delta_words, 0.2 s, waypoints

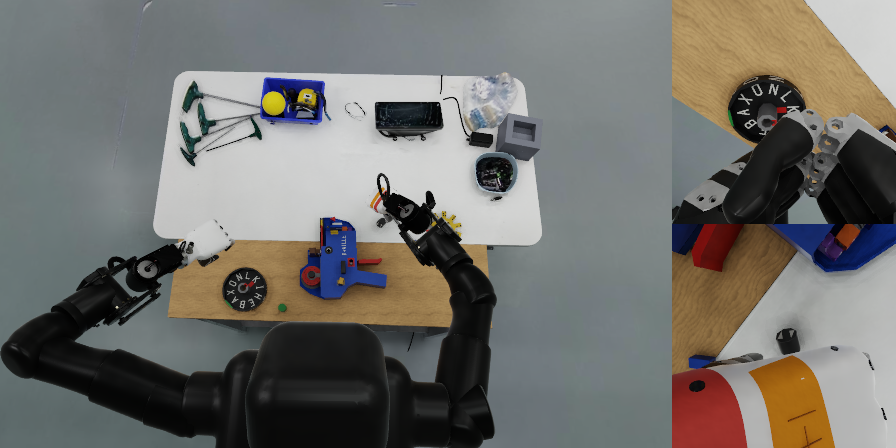R 142 1241 407, 2 96 -26, -62 22 75, 36, tips -41 124 185, -43 179 202, -46 125 145, -65 132 133, -87 137 128. L -294 1133 268, 15 98 -13, 74 -2 68, 20, tips 36 109 196, 39 166 208, 41 119 149, 61 124 139, 84 127 136. Camera 1306, 0 96 29, 100 0 0

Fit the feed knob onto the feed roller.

R down 8 near 2 tipaway 0 open 7t500500500i500500500l500500500 L left 31 tipnear 1 ccw 5 tipleft 1 open 6t500500500i500500500m500500500
